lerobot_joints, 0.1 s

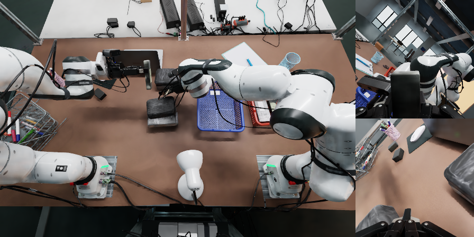R joints 53 41 0 -95 99 151 -77, 429 152 117, 1 82 -57, 68 -42 -60, 0. L joints -2 2 -6 -141 -96 94 98, 437 191 333, -1 -100 1, -70 1 71, 42. Camera -11 34 933, 32 2 -95, 0 -100 -2
{"right_j1.pos": 52.8, "right_j2.pos": 41.4, "right_j3.pos": 0.5, "right_j4.pos": -94.5, "right_j5.pos": 99.0, "right_j6.pos": 150.9, "right_j7.pos": -77.2, "right_grip.pos": 0, "left_j1.pos": -1.9, "left_j2.pos": 2.5, "left_j3.pos": -5.9, "left_j4.pos": -140.7, "left_j5.pos": -96.0, "left_j6.pos": 94.1, "left_j7.pos": 98.4, "left_grip.pos": 47}

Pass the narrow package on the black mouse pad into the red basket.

{"right_j1.pos": 53.9, "right_j2.pos": 39.5, "right_j3.pos": 1.6, "right_j4.pos": -97.2, "right_j5.pos": 101.0, "right_j6.pos": 152.9, "right_j7.pos": -80.0, "right_grip.pos": 0, "left_j1.pos": -1.5, "left_j2.pos": 1.8, "left_j3.pos": -6.5, "left_j4.pos": -141.1, "left_j5.pos": -95.7, "left_j6.pos": 94.4, "left_j7.pos": 97.8, "left_grip.pos": 3}
